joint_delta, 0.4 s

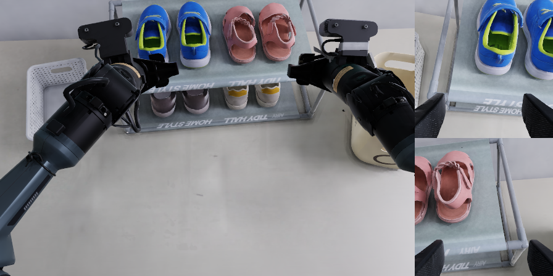R joints 20 88 -71 -19 31 32, 432 -206 287, 76 4 -65, 0 -100 -7, 72. L joints -36 90 -87 28 56 -53, 406 140 299, 68 4 -73, 16 -98 9, 71. Camera 9 8 855, 43 0 -90, 0 -100 0

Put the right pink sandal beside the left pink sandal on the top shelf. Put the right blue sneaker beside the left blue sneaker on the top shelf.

R500493508499497506501 L550438560459473536501
